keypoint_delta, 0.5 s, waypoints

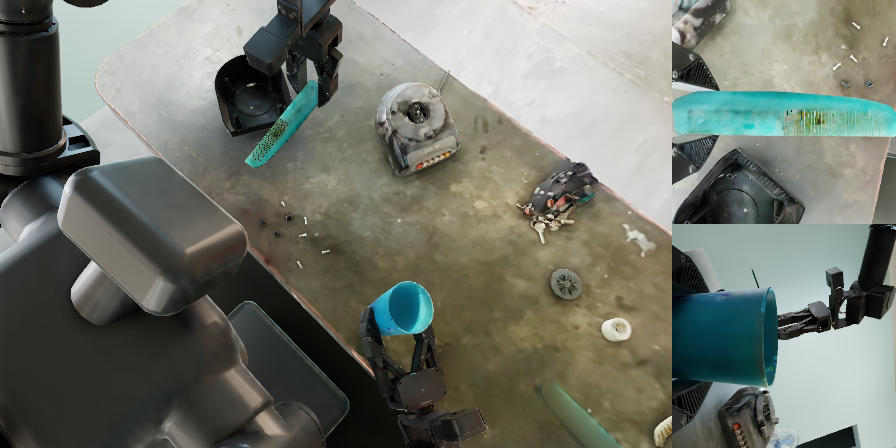R 85 742 148, -28 -12 95, 90 31 31, 67. L -42 672 513, -3 100 -5, -84 0 54, 39. Camera 845, 0 93 36, 100 0 0

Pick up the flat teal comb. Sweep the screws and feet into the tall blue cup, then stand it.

R414505437480514473399473470 L500500500532500479467500521
